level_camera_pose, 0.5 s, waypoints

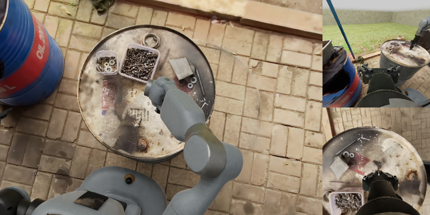R 3 1315 255, 0 100 0, -33 0 -94, 5. L -585 1142 255, 52 57 63, 77 -1 -63, 102. Camera 1327, 0 98 19, 100 0 0
R501829314500600500467500406005 L354785314552557563577499437102

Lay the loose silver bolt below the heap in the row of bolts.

R500824313500600501462500408000
